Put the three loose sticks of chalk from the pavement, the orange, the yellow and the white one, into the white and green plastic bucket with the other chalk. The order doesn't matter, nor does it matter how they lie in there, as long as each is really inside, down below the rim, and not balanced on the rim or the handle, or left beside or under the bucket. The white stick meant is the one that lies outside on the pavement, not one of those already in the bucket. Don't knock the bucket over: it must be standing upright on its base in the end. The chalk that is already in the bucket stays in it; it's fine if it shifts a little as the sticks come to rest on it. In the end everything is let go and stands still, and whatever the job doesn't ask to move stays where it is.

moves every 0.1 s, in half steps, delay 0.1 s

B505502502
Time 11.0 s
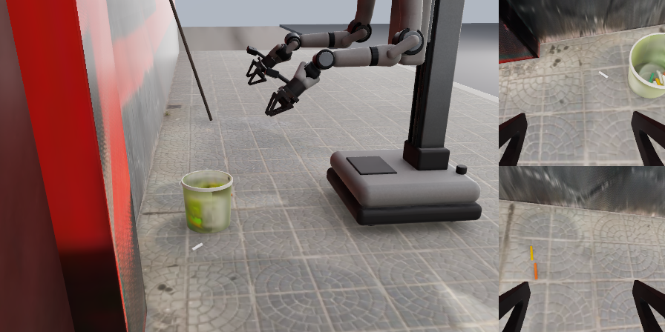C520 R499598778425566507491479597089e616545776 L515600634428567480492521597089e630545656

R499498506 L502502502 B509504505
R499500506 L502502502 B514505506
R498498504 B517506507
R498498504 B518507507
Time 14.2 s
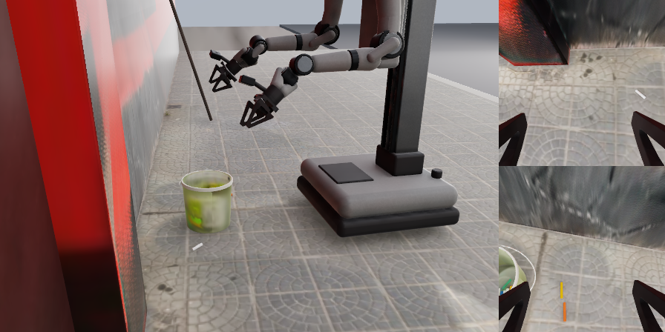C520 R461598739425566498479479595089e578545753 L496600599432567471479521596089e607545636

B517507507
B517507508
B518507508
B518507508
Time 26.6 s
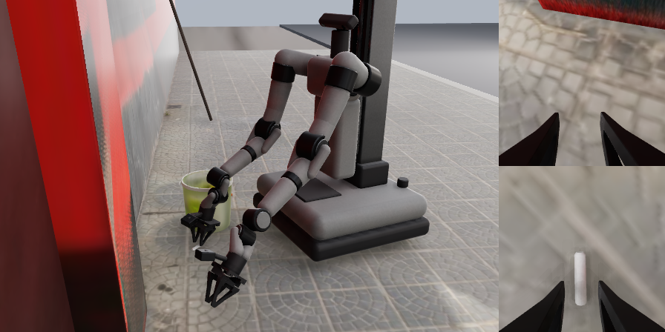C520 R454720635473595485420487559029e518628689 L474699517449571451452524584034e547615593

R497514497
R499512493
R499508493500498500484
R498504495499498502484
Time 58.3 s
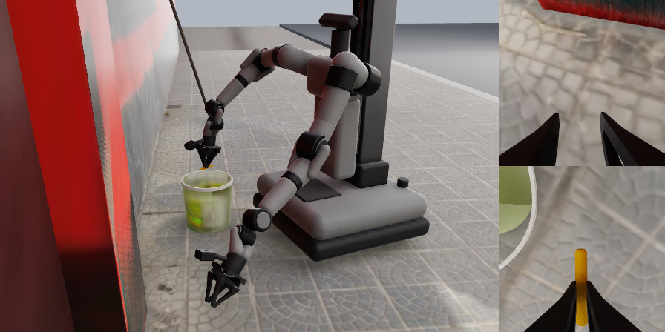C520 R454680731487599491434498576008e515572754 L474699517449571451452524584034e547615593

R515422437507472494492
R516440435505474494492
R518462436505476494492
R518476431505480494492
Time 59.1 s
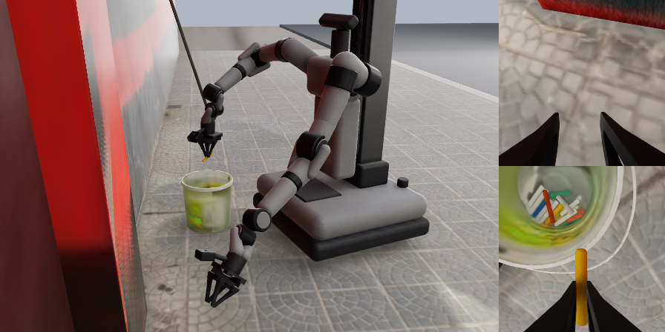C520 R459662706496600496413499549008e512568751 L474699517449571451452524584034e547615593

R513510462504488495492
R512512453502486496492e483536484
R511508470502492496492
R511510481502494496492
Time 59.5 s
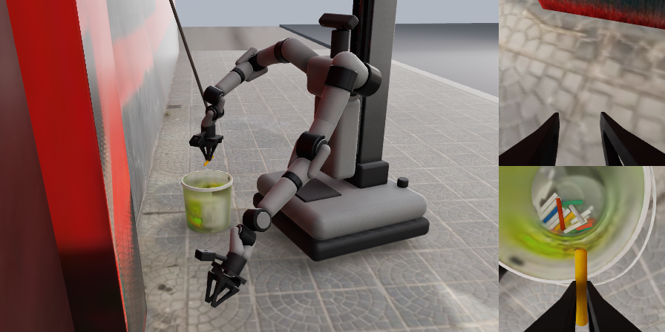C520 R460663698498600497409499542008e510573748 L474699517449571451452524584034e547615593

R511512481502494496492
R510512478502494496492
R510510483502496496492
R507506485501496498492
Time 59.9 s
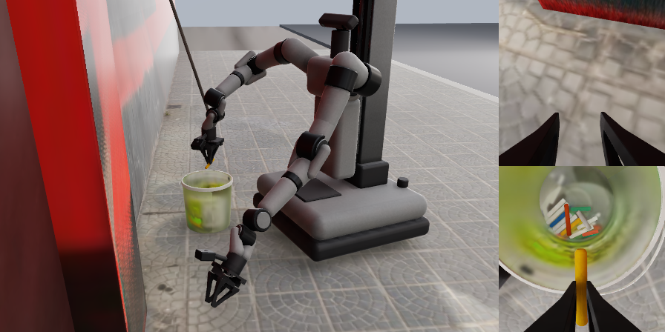C520 R462664693499600497408501538008e508576747 L474699517449571451452524584034e547615593

R504506491503496499492
R507508490
R507508490503496497492
R505506494e493494490
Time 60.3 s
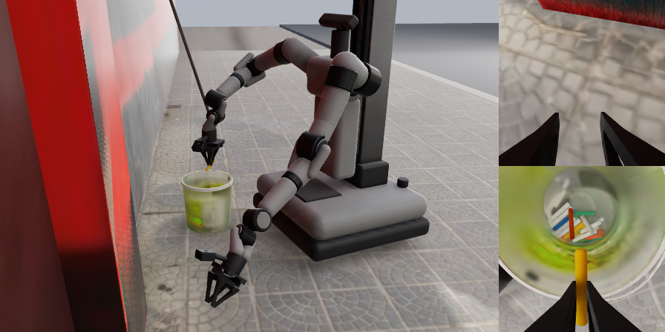C520 R462665691500600498407501536008e507577745 L474699517449571451452524584034e547615593

R503504499e496492494
hold
R497500497
R501502498
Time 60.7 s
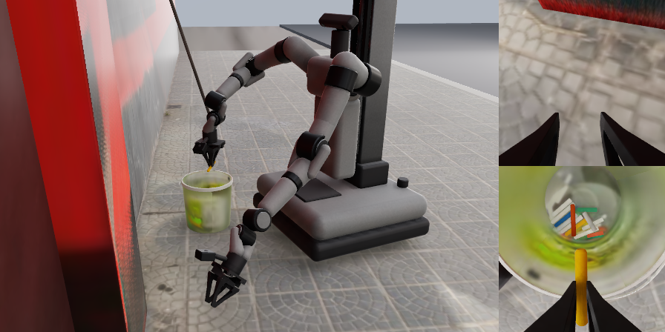C520 R463666691501600500406501535008e506576744 L474699517449571451452524584034e547615593

hold
hold
hold
hold
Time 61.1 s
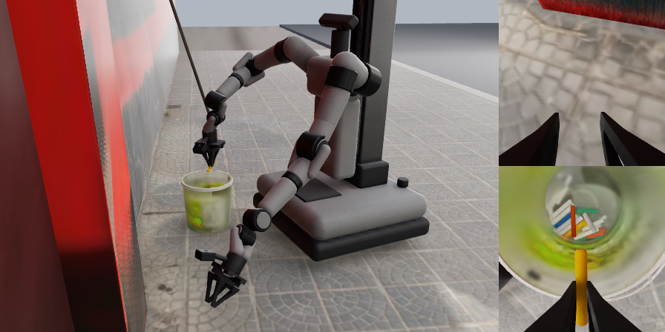C520 R463666691501600500406501535008e506577744 L474699517449571451452524584034e547615593

R499528497
R496554494
R498570495
R502572496
R503572499
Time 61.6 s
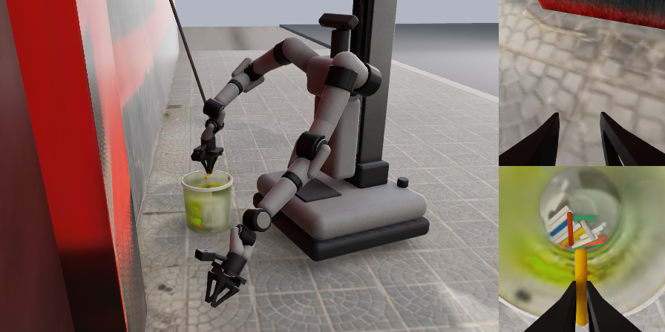C520 R461675690501600499407501536008e505582741 L474699517449571451452524584034e547615593

R503572497
R505572498
R505572498
R504572500
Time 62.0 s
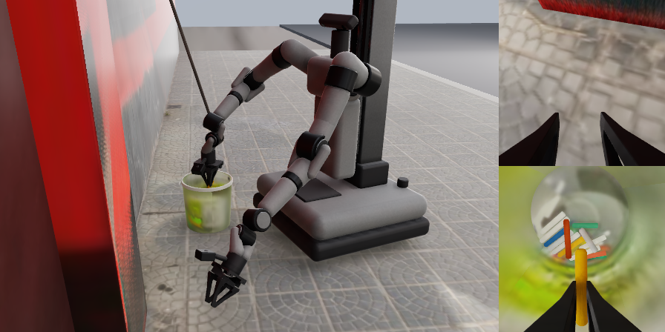C520 R461688689500600499407501536008e505590738 L474699517449571451452524584034e547615593

R507572499
R508566497
R508556497
R506546496
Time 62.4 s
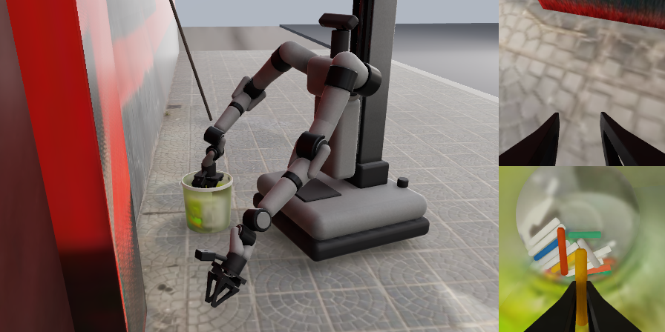C520 R461700690500600499407500536008e505598735 L474699517449571451452524584034e547615593

R505528498
R505524498
R503524499
R503524499
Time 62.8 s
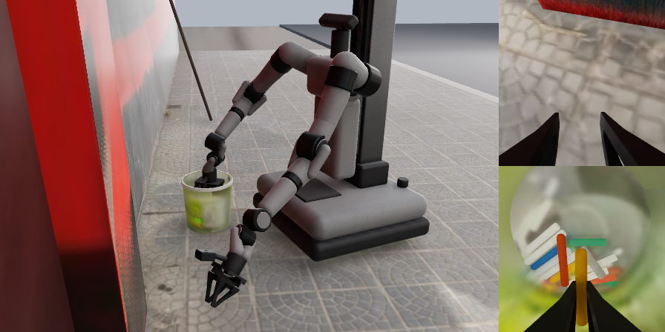C520 R462706689500600499406500535008e506601732 L474699517449571451452524584034e547615593

R505522498
R501520498
R500520500
R502520501
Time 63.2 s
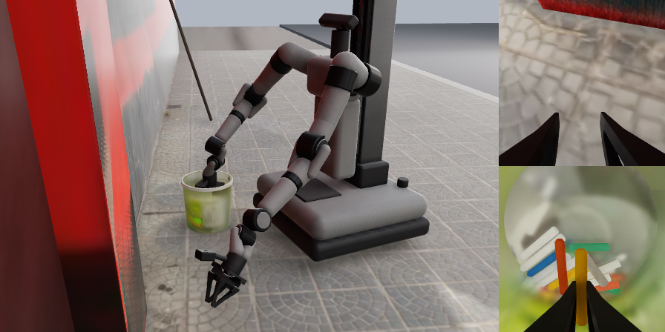C520 R462709689500600499406501535008e506603731 L474699517449571451452524584034e547615593

R504518500
R503510499498500499516
R503506499498500499516
R502504501500500500513
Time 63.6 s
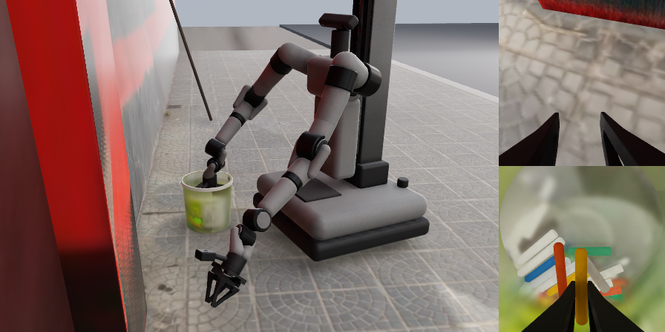C520 R462711689500600499407501535016e506605730 L474699517449571451452524584034e547615593

R504504502
R504504502
R503504503
R503504503
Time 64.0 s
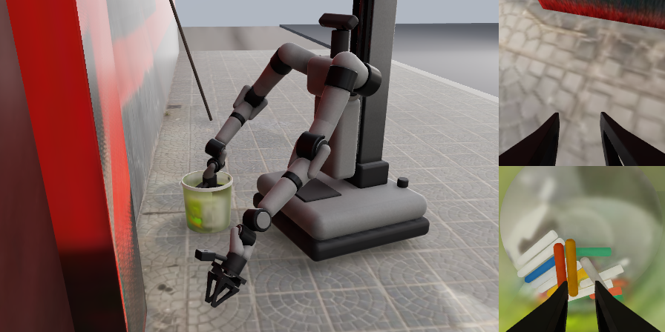C520 R462712689500600499407501536023e506605730 L474699517449571451452524584034e547615593

R501504503
hold
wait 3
R500486500
R500470500
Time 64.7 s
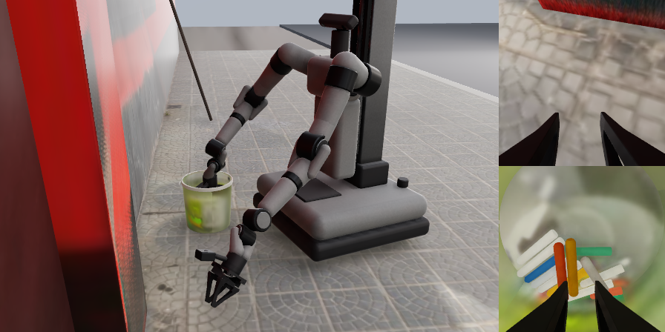C520 R462712689500600499406501535023e507604731 L474699517449571451452524584034e547615593

R503442503
R495416506
R494398508
R494392508
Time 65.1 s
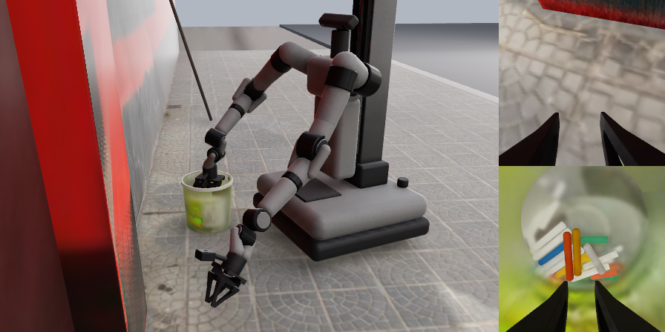C520 R462698688501600498406501535023e506597735 L474699517449571451452524584034e547615593

R498390505502500501530
R495390502502500501530
R495390498502502501517
R495388496
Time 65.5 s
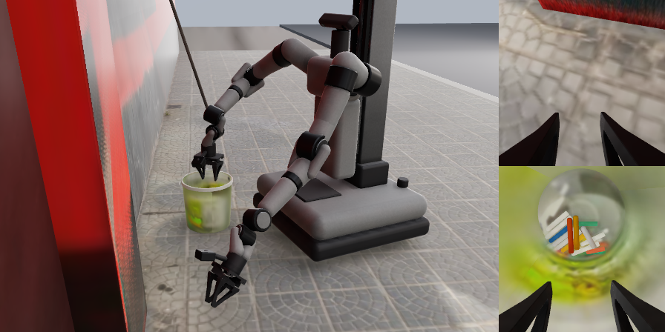C520 R462676688500600499406501535051e505584740 L474699517449571451452524584034e547615593

R493388490
R492388492
R498434495
R500478500
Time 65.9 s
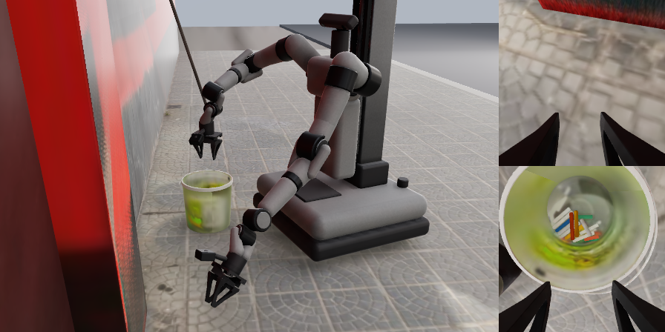C520 R459655686499600499406499535052e505573742 L474699517449571451452524584034e547615593

R509504504
R511508505
R509506504
R509506504
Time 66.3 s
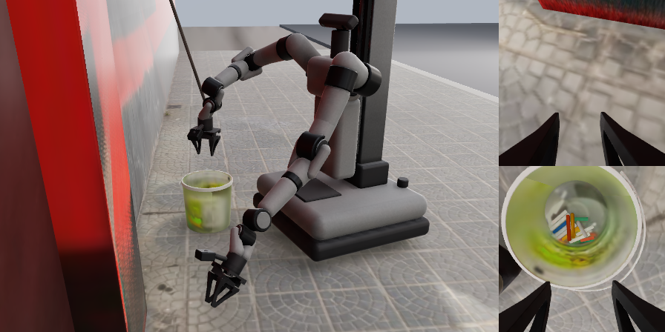C520 R459652686498600499406499535052e505572742 L474699517449571451452524584034e547615593

R507504503
R504504502
hold
hold
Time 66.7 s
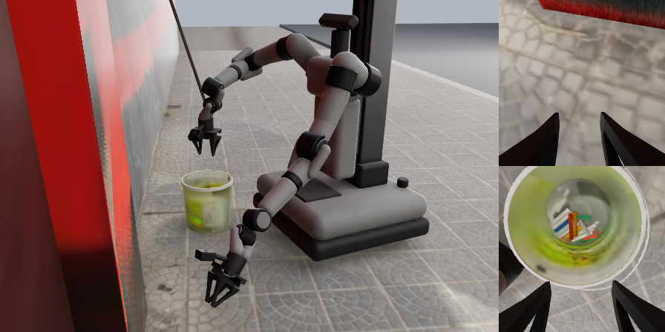C520 R460653686499600499407500535052e505572742 L474699517449571451452524584034e547615593

hold
hold
hold
hold
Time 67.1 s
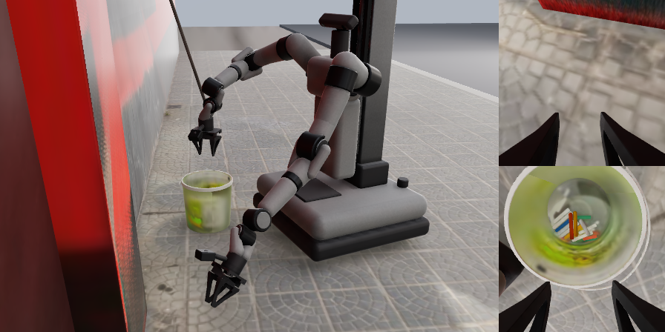C520 R460653686499600499407500535052e505572742 L474699517449571451452524584034e547615593

hold
hold
hold
hold
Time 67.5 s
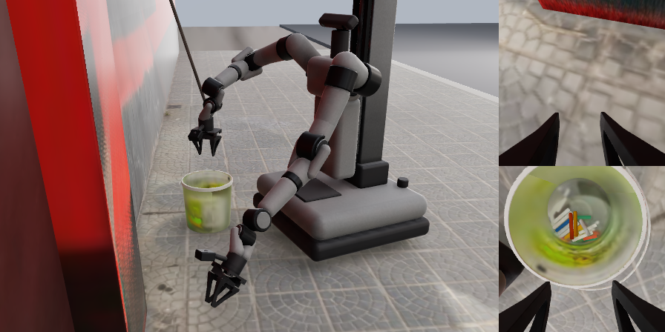C520 R460653686499600499407500535052e505572742 L474699517449571451452524584034e547615593

hold
hold
hold
hold
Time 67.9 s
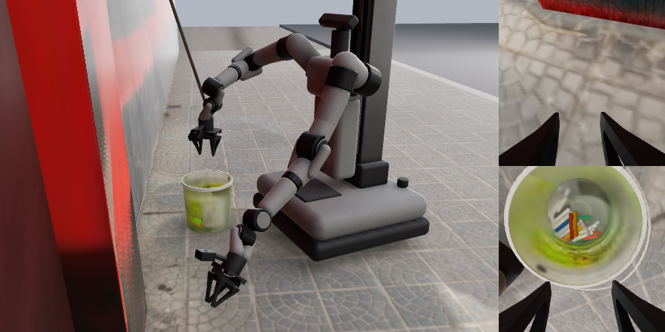C520 R460653686499600499407500535052e505572742 L474699517449571451452524584034e547615593

done
